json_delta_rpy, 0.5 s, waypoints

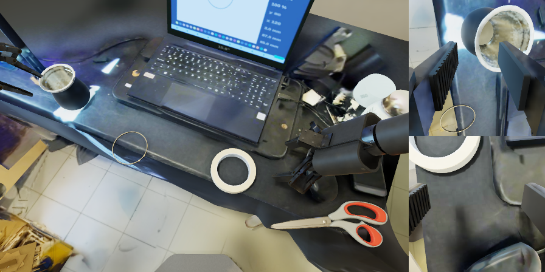R 462 -191 67, 14 36 -92, 89 -46 -4, 75. L 612 346 141, 28 -13 -95, 86 -41 31, 37. Camera 307 -27 546, 41 0 -91, 0 -100 0

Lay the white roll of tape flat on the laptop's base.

{"right": {"position": {"x": -45.6, "y": 82.7, "z": -3.4}, "rotation": {"roll": 6.8, "pitch": -6.5, "yaw": 16.6}}, "left": {"position": {"x": 0.0, "y": 0.1, "z": -0.1}, "grip": 0.51}}
